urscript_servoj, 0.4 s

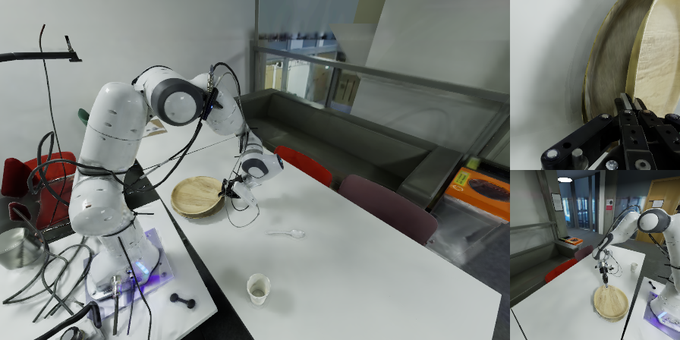R joints -6 31 3 -120 28 106 -71, 391 94 71, -59 49 -64, -47 43 77, 3. Camera 98 -564 771, 47 63 -61, 81 -59 2
servoj([-0.1040, 0.5362, 0.0559, -2.1011, 0.4908, 1.8518, -1.2313])
rq_move(248)

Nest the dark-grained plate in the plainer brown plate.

servoj([-0.1004, 0.5556, 0.0599, -2.1050, 0.4923, 1.8933, -1.2531])
rq_move(255)
